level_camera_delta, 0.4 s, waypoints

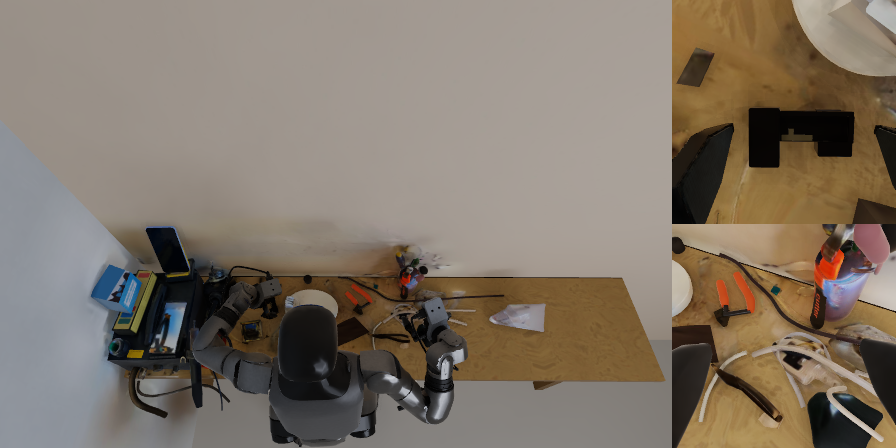R 216 1041 367, -38 56 73, 91 7 41, 82. L -220 1198 453, 39 91 14, 37 -2 -93, 81. Camera 1224, -1 84 54, 100 1 0

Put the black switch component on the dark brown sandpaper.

R500500500 L500512499500500501501
